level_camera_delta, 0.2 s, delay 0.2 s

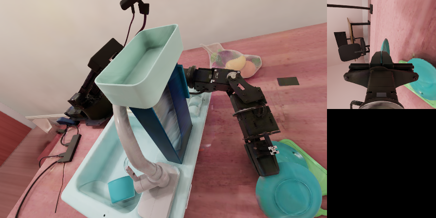R 86 272 83, 9 43 -90, -4 90 43, 4. Camera 378, -22 72 66, 96 29 0

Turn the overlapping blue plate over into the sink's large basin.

R494476539511500500496
